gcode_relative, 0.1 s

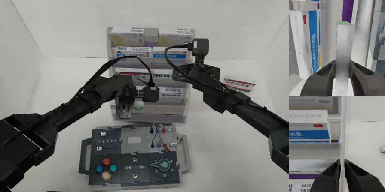R 486 -148 227, 70 -1 -71, -1 -100 1, 4. L 381 89 161, 23 1 -97, -97 0 -23, 17. Camera 14 7 862, 49 2 -87, 3 -100 0

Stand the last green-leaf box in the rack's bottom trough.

T1 G91 G1 X0.0 Y0.0 Z0.0 A0.0 B0.0 C0.0 S0.0
T2 G91 G1 X0.2 Y-1.8 Z-1.2 A-0.1 B-0.4 C0.0 S11.8
